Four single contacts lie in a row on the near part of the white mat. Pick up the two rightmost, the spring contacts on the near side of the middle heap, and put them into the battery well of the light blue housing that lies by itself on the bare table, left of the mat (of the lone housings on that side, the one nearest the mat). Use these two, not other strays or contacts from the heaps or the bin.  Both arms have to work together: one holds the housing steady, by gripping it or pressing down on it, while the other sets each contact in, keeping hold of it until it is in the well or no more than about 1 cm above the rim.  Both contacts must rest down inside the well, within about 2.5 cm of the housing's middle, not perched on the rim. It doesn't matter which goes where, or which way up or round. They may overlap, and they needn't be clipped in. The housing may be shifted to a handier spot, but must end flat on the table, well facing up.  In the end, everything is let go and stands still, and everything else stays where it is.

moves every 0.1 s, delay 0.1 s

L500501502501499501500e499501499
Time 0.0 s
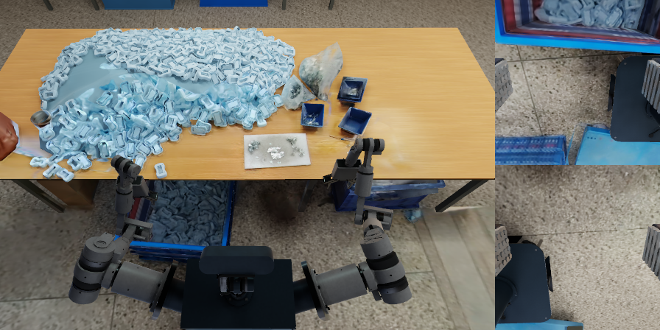C559 R596807402502600499600498498082e606777355 L381807383498600497600502498082e376785347

R500498502 L498504510503495502500e497501497
R500498502 L495509517506490504500e495503493
L492513523509486506500e493505489
L489516529512484508500e491507486
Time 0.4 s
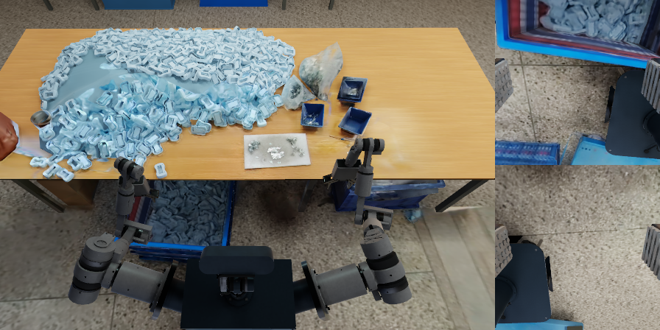C559 R596807402502600499600498498082e606777355 L380810388494600503599505509082e375786344

L486518534515483510500e490507483
L484517538518484511500e490508481
L484514540520486511500e489508479
L486510541522489510500e489507478
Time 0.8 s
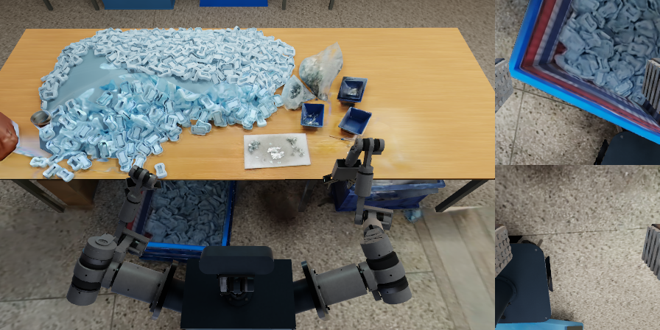C559 R596807402502600499600498498082e606777355 L375817404478594524593513535082e372790336

L490507539523493510500e489507477
L497503536523497509500e489507476
L506500532522501507500e490506477
L514498527520503506500e491504479
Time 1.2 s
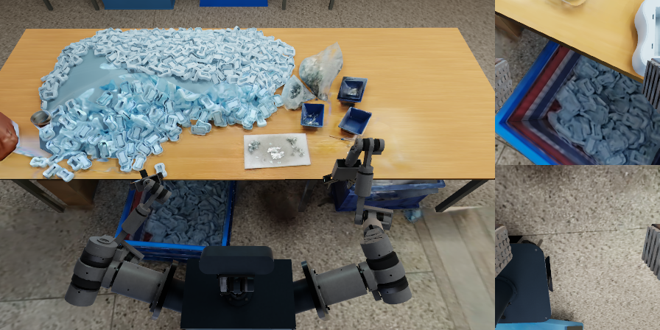C559 R596807402502600499600498498082e606777355 L373819421463576553588509547082e368793326

L521498522518506504500e492504481
L525498516515508503500e493503482
L524499510512508502500e494502485
L521500506508507500500e495501489
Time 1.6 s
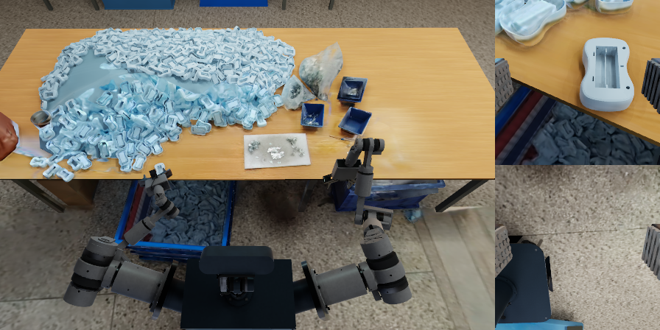C559 R596807402502600499600498498082e606777355 L383818430466558574591502541082e365795319

L511501503504503500500e497500495
L503499502e498500499
hold
L499499502
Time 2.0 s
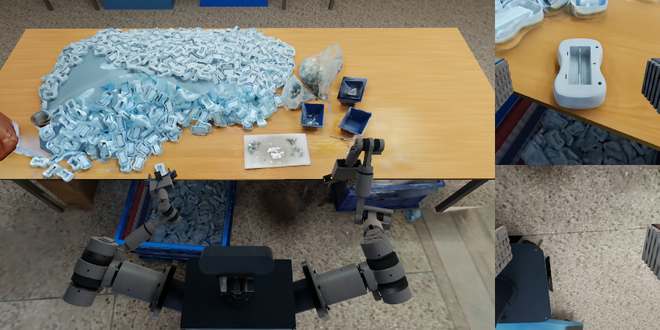C559 R596807402502600499600498498082e606777355 L388819431469554578593501536082e364795316

L499499502
L500499502
L499499501
hold
hold
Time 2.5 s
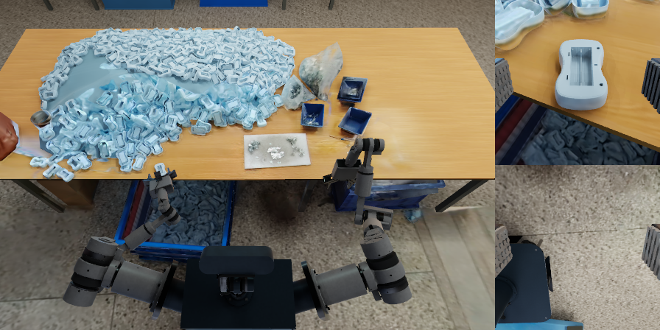C559 R596807402502600499600498498082e606776355 L387819431469554578593501537082e364795316

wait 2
R497501503e498499501
R490503513501499502500e492498504
R481506526502498503500e485496508
R470510536502497504500e477493512
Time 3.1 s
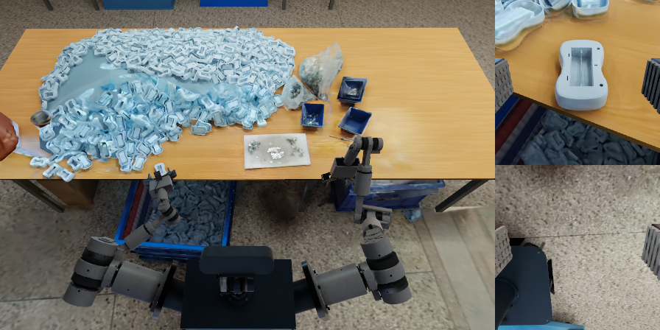C559 R593808406500600500600500499082e603776356 L387819431469554578593500537082e364795316

R462513542502495504500e472490514
R454515546503494504500e467487516
R448517547503493503500e464485516
R443518544503492502500e462482515
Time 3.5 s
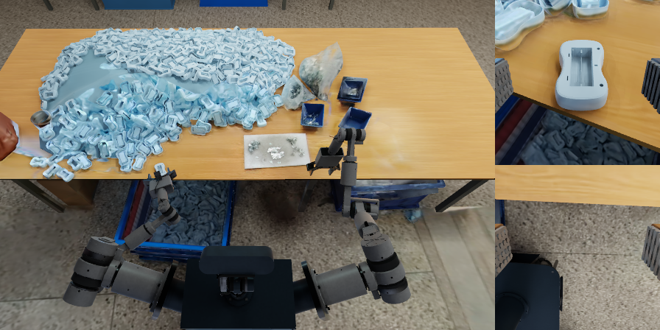C559 R577814425495600505600505506082e592771362 L387819431469554578593500537082e364795316

R441518539504491501500e462481513
R442517533504490500500e463481511
R445516527503490499500e465480510
R451512522504491498500e470481507
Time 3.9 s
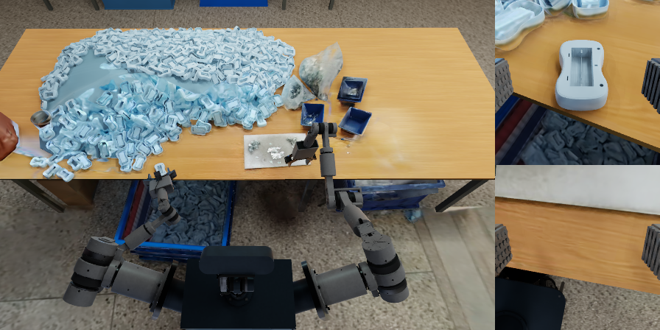C559 R553822442494599510598504519082e577764367 L387819431469554578593500537082e364795316

R459509515504492498500e476485504
R469508509503494498500e481489503
R482504504501496499500e489493501
R494501501e496497501
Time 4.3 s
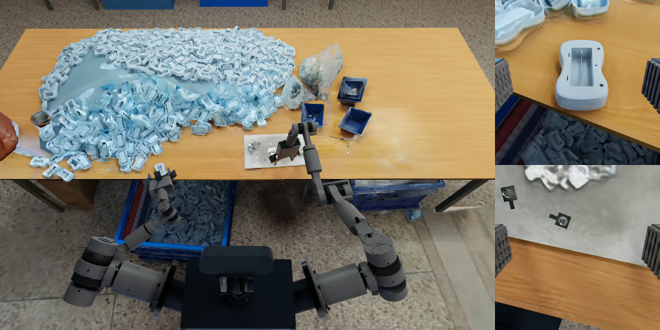C559 R538827448495599514595500530082e567758369 L387819431469554578593500537082e364795316

hold
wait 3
R499500500
R498500501
R497499501
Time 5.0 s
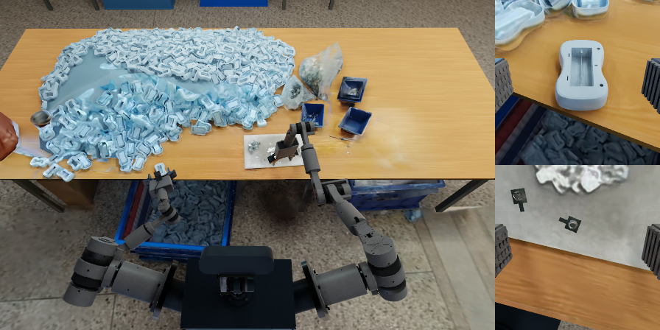C559 R537827448495599514595500531082e566757369 L387819431469554578593500537082e364795316

R498499501
R498500501
R498500501
R497499501
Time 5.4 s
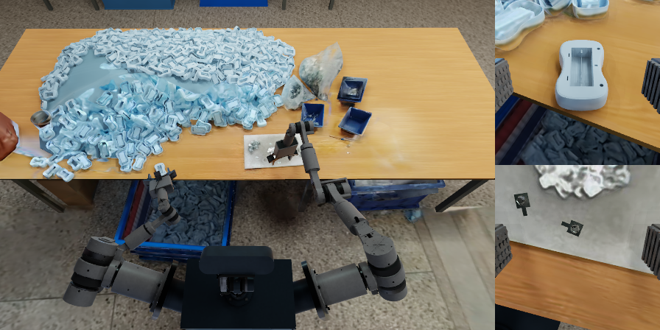C559 R536827449495599514595500531082e565756370 L387819431469554578593500537082e364795316

R497499501
R498500501e504499502
R498500501e505499502
hold
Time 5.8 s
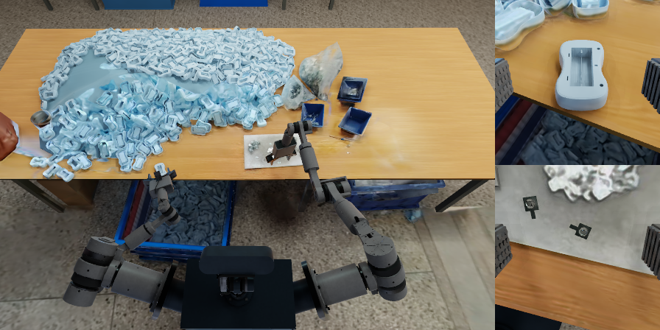C559 R534827449495599514595500531082e565755370 L387819431469554578593500537082e364795316

hold
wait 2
R501501500501501500460
R501502500501501500460
R501503500500500500460
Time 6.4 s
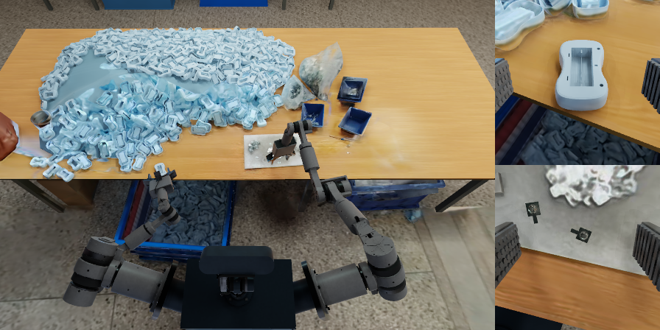C559 R534826450495599515595500531063e566755371 L387819431469554578593500537082e364795316

R501502500500500500466
R501502500500500500486
R501502501
hold
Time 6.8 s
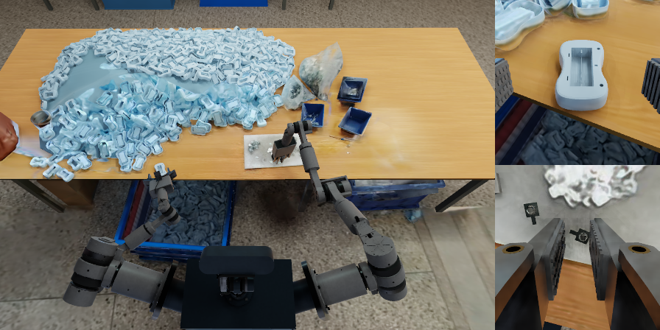C559 R534827450495599515595500531017e566755370 L387819431469554578593500537082e364795316

R500501500
R500502500
R500503500
R500503500
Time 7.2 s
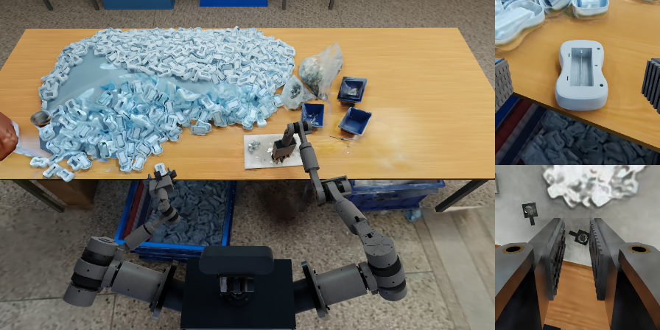C559 R534827450495599515595500531017e566755370 L387819431469554578593500537082e364795316

R500502500
R501502500e506500501
R501502500e506499502
R501502501
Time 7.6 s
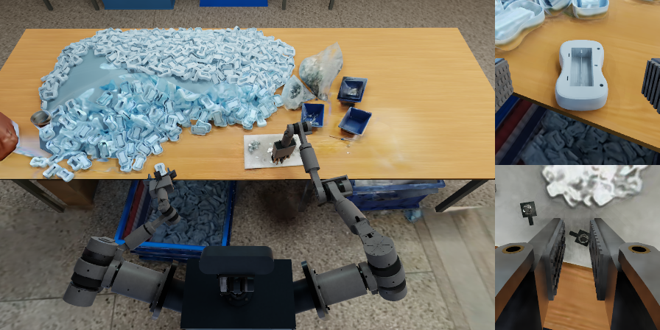C559 R534828450495599515595500531017e567755371 L387819431469554578593500537082e364795316

R500502500
R500500500
hold
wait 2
R500501500500500500489 L500505503500500500495
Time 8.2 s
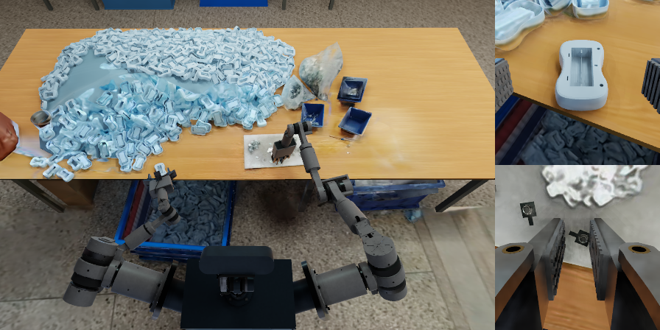C559 R534829450495599515595501531017e567755371 L387819431469554578593500537082e364795316

R500501500500500500489 L499511505500500500495
R500500500500500500493 L499512505
L499509504
L499508504500501500496
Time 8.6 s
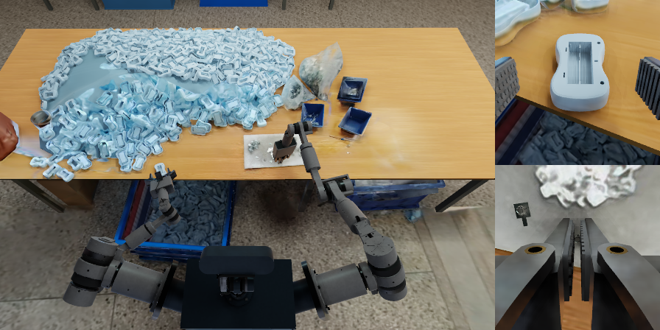C559 R535829450495599515595500531004e567755371 L387823433469554578593500537076e364795316

L499509505
L498509504
L499508504
L499507504
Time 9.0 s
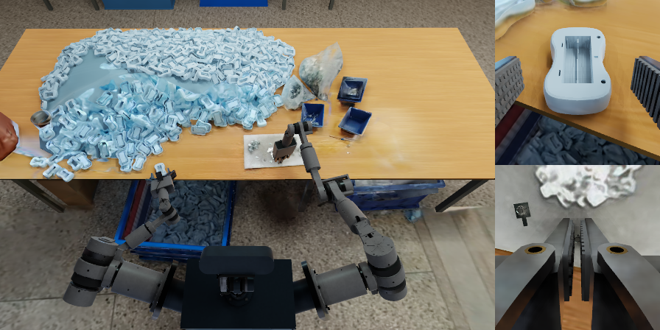C559 R535829450495599515595500531004e567755371 L387826435470554579593500536071e363795316

L500504502
L500502501
L500502500
L500501500500500500475
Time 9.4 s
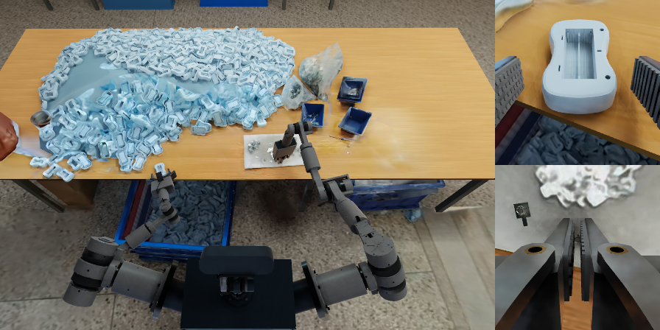C559 R535829450495599515595500531004e567755371 L386828435469554579593500536071e363795316

L500500500500500500475
L501500500500501500483
hold
hold
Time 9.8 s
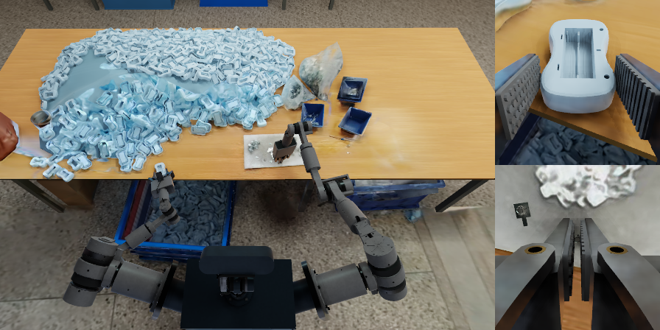C559 R535829450495599515595500531004e567755371 L386828436470553579593500535050e363794316

hold
R494488500 L500489500500500500506
R488476500 L500478500
R491484500 L501486500
R497495502 L501496501
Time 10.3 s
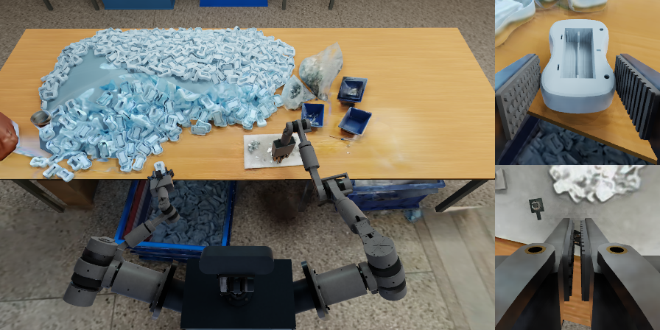C559 R532824450495599514595500530004e566753372 L387823436470553579594500535050e363794317

hold
hold
hold
L506500501500503500500
L512500501500506500500
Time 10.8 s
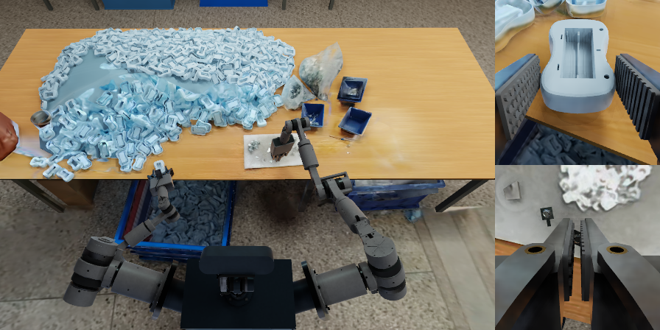C559 R532823450495599515595500531004e566752372 L387822436471553579594500535050e363794318

L514500501500507500500
L514500501500508500500
L513500501500507500500
L512501501500506500500
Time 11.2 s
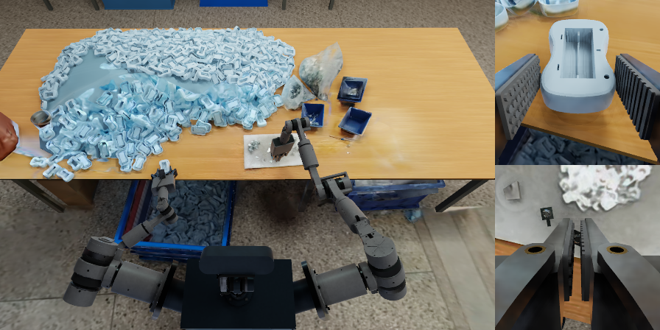C559 R532823450495599515595500531004e566752372 L393822437479553582597500525050e360793317

L514501501500507500500
L513501501500507500500
L513500501500507500500
L512500501500507500500
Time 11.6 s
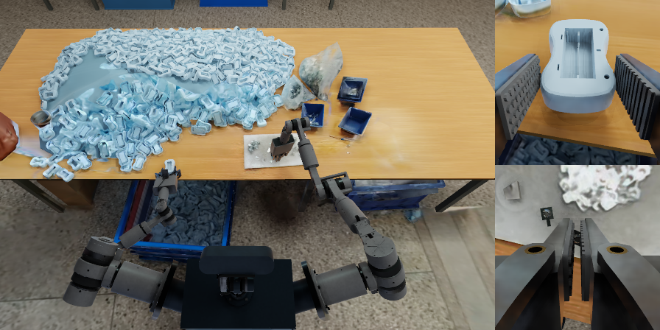C559 R532823450495599515595500531004e566752372 L399823437488553584599500514050e358792317

L513500501500507500500
L513501501500507501500
L514501501500507501500
L514500501500507500500
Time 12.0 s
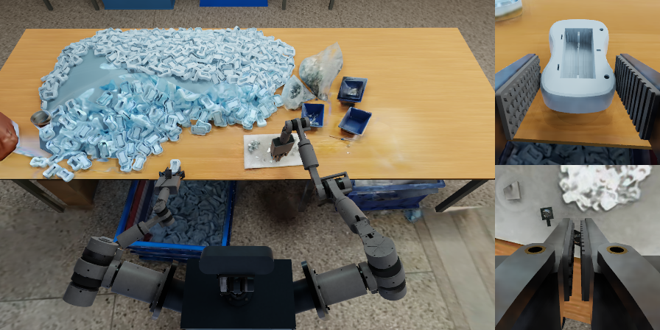C559 R532823450495599515595500531004e566752372 L405823437497553585600500504050e355791317

L513500501500507500500
L512500501500507500500
L513500501500507500500
L513500501500507500500
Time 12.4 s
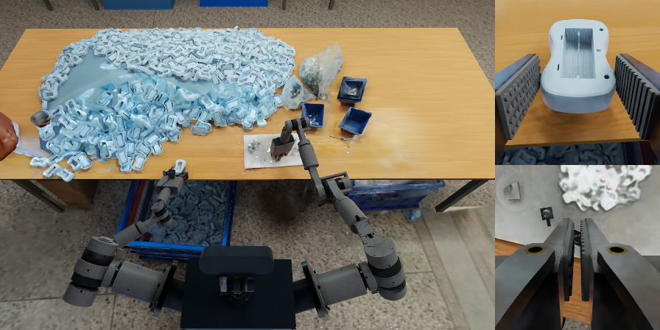C559 R532823450495599515595500531004e566752372 L411823438506554584600500493050e352789318

L514500501500507500500
L513500501500507500500
L514500501500507500500
L513500501500507501500
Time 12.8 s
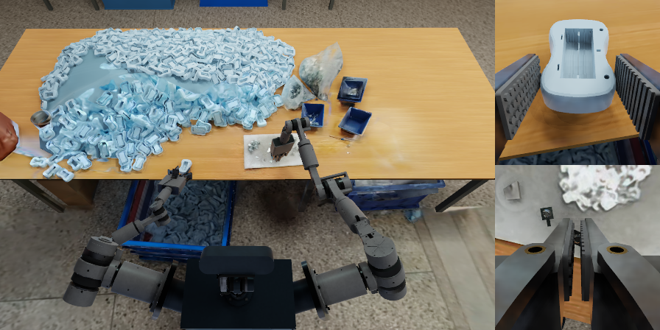C559 R532823450495599515595500531004e566752372 L417823438516554583598499482050e349787320

L513500502500507500500
L513500502501507500500
L512500501501507500500
L513500501500507500500
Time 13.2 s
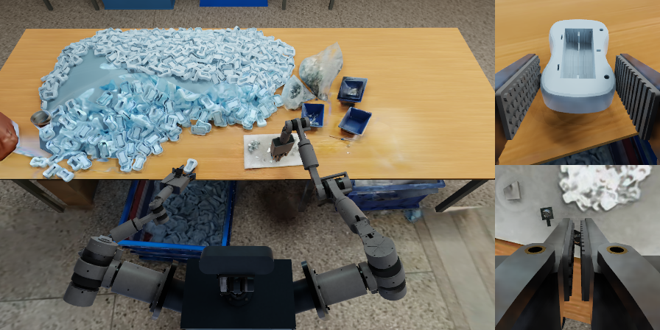C559 R532823450495599515595500531004e566752372 L423823438525553581596499471050e347785323

L513500501500507501500
L514500501500507500500
L513500502500507500500
L512500502500507500500
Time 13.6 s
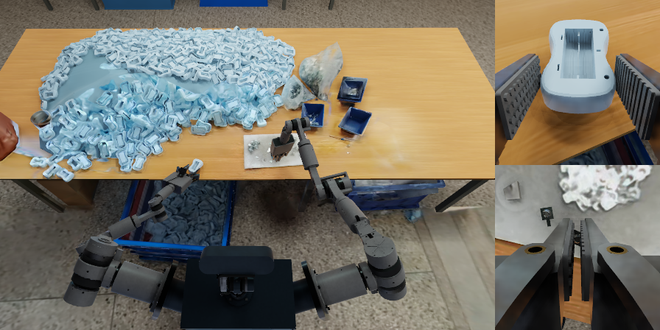C559 R532823450495599515595500531004e566752372 L429824439533553578592499461050e345782326

L513500501500506500500
L513500501500507501500
L515500501500508500500
L514500502500507500500
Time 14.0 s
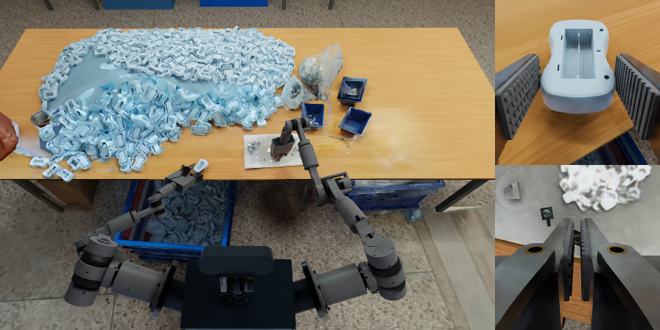C559 R532823450495599515595500531004e566752372 L435824439542553574587499451050e344779331

L512500502500506500500
L513499501501507500500
L513500501501507501500
L513500501500507501500
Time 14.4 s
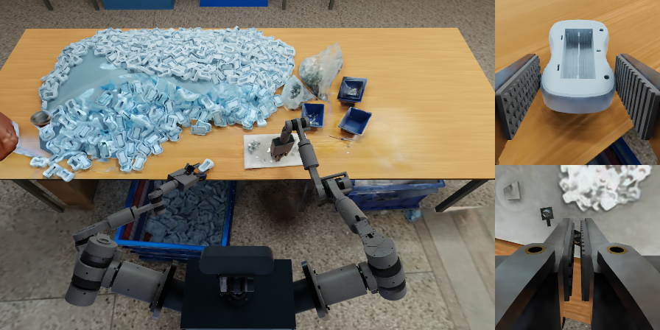C559 R532823450495599515595500531004e566752372 L441824439549553569582500442050e343775336

L514499502500508500500
L513500502500507500500
L513500502500506500500
L514499501500507500500
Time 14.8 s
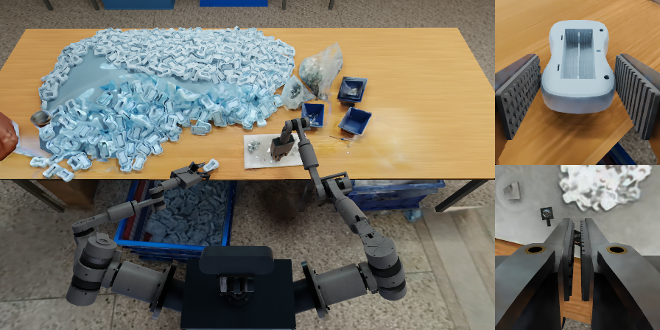C559 R532823450495599515595500531004e566752372 L447824439556553563575499434050e343770342

L514499501500507500500
L513500502501507500500
L513500502501507501500
L513500502500507501500
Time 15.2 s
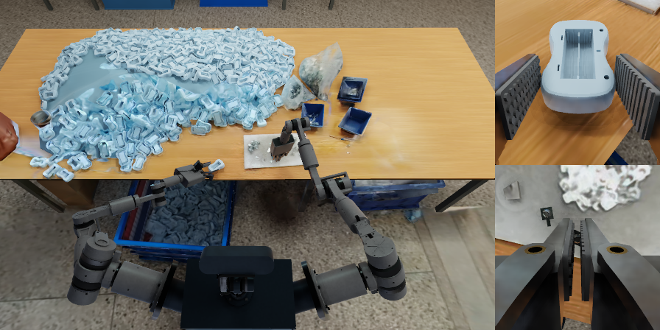C559 R532823450495599515595500531004e566752372 L453824439563553557567499426050e344765349

L513500501500508500500
L513500501500507500500
L513500502500507501500
L513500502501507500500
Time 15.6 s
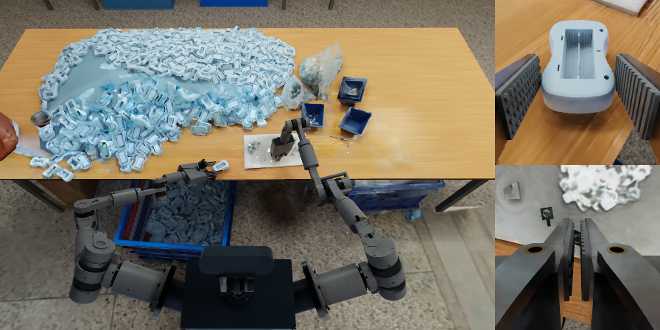C559 R532823450495599515595500531004e566752372 L459825439569553549559499419050e346758356

L506500501501504500500
L506500501500502500500
L508502501500503500500
L509502500500504500500
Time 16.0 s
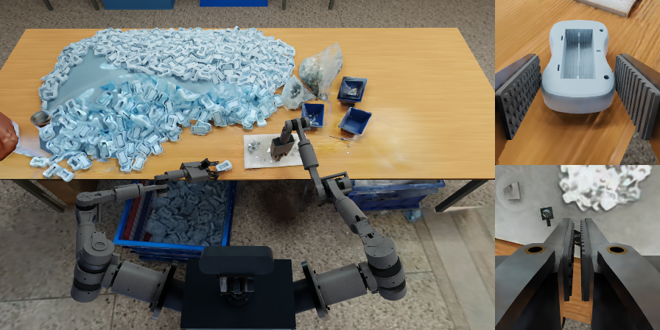C559 R532823450495599515595500531004e566752372 L462825440572553545554500416050e348754361

L508501501500503501500
L507501501500503501500
L507501500500503500500
L506501501500502500500
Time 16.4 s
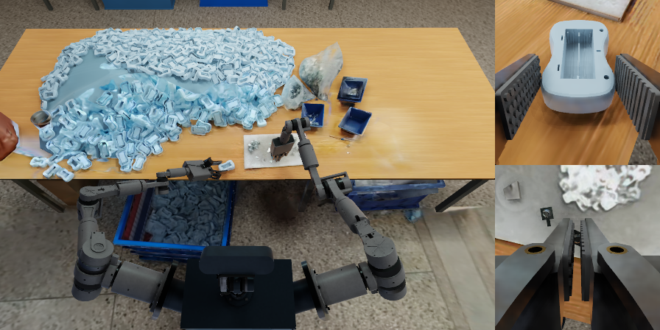C559 R532823450495599515595500531004e566752372 L466825441573554542549500413050e351751365

L506501501500502500500
L505501500
L504501500500502500500
L504501500
